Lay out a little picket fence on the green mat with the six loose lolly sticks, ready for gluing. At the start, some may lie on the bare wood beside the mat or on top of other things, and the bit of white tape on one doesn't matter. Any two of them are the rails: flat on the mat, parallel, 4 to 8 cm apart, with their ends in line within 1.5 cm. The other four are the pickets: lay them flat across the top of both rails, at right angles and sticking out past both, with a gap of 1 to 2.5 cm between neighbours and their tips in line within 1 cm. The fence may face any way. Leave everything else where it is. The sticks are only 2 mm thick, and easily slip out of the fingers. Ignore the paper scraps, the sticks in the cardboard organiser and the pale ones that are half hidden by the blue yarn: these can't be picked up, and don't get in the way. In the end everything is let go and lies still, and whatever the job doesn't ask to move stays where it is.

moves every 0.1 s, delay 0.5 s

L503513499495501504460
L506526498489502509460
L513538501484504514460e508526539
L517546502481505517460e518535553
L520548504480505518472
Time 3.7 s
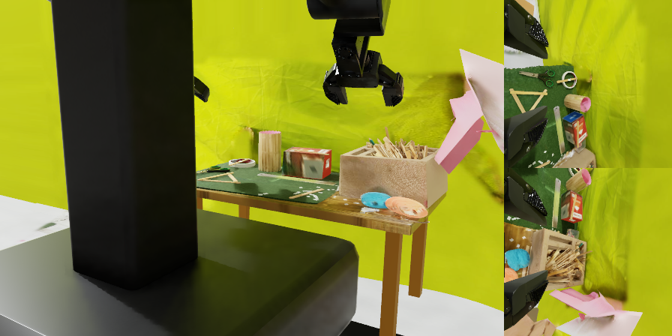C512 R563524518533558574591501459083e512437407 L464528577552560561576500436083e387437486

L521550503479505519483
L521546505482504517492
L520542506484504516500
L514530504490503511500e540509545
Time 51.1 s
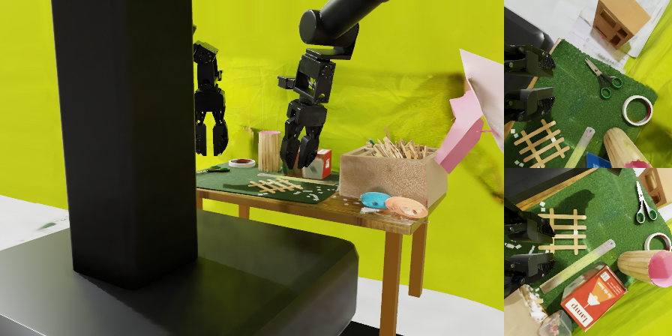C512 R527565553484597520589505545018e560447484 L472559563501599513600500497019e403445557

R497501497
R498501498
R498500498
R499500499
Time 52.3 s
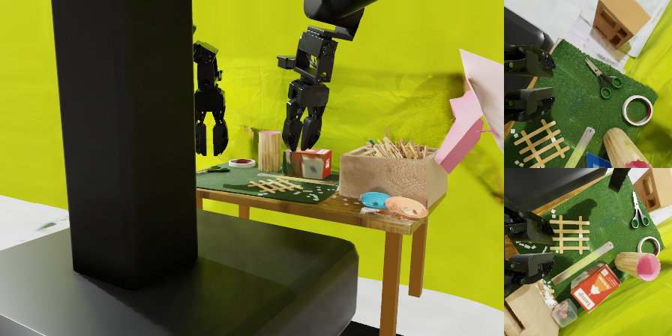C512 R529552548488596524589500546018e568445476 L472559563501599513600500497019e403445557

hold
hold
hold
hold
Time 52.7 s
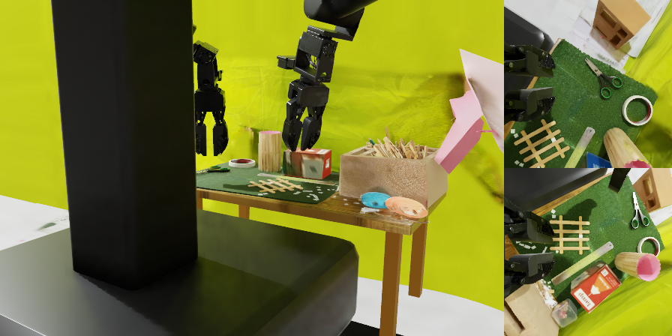C512 R529552548487596524589500546018e568445476 L472559563501599513600500497019e403445557

hold
hold
hold
hold
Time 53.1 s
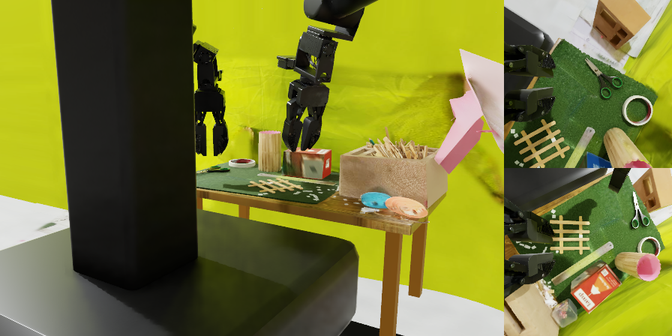C512 R529552548487596524589500546018e568445476 L472559563501599513600500497019e403445557

done
